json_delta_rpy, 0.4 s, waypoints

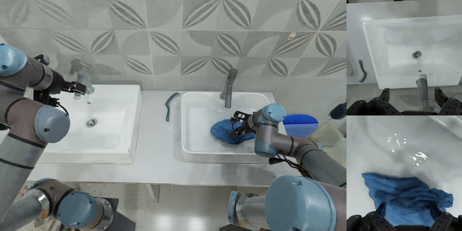R 415 -278 93, 27 15 -95, -50 86 0, 88. L 375 439 409, 47 2 -88, 0 100 3, 87. Camera -95 28 970, 56 3 -83, 5 -100 0

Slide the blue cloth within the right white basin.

{"right": {"position": {"x": 10.4, "y": 0.8, "z": -28.8}, "rotation": {"roll": 0.8, "pitch": -0.4, "yaw": 0.0}}}
